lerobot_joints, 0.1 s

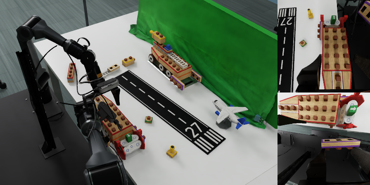R joints 75 47 -37 -5 69 68, 55 -165 140, 15 23 -96, 15 -97 -21, 77. L joints -50 89 -56 -34 39 63, 178 -25 114, 1 -54 -84, -100 -2 0, 99. Camera -192 -832 994, 41 62 -67, 84 -55 0
{"right_j1.pos": 75.1, "right_j2.pos": 47.0, "right_j3.pos": -36.8, "right_j4.pos": -5.4, "right_j5.pos": 69.2, "right_j6.pos": 67.9, "right_grip.pos": 77, "left_j1.pos": -49.6, "left_j2.pos": 89.4, "left_j3.pos": -56.2, "left_j4.pos": -34.0, "left_j5.pos": 39.4, "left_j6.pos": 63.1, "left_grip.pos": 99}

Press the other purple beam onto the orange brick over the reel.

{"right_j1.pos": 78.8, "right_j2.pos": 56.9, "right_j3.pos": -28.5, "right_j4.pos": -9.3, "right_j5.pos": 58.3, "right_j6.pos": 80.6, "right_grip.pos": 35, "left_j1.pos": -49.6, "left_j2.pos": 89.4, "left_j3.pos": -56.2, "left_j4.pos": -34.0, "left_j5.pos": 39.4, "left_j6.pos": 63.1, "left_grip.pos": 100}
